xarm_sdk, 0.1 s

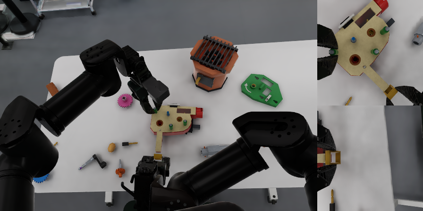R 331 77 44, 49 -3 -87, 7 100 0, 28. L 503 90 69, -19 -17 -97, -66 75 -1, 13. Camera 155 -3 854, 42 9 -90, 3 -100 -9
right.set_servo_cartesian([330.8, 76.8, 44.2, 179.7, 29.2, 176.1])
right.set_gripper_position(247)
left.set_servo_cartesian([503.0, 89.9, 68.7, -179.6, -14.7, -138.5])
left.set_gripper_position(117)

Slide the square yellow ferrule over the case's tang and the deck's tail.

right.set_servo_cartesian([332.8, 77.7, 44.5, 179.6, 29.2, 176.0])
right.set_gripper_position(0)
left.set_servo_cartesian([503.0, 89.7, 68.7, -179.6, -14.7, -138.5])
left.set_gripper_position(0)
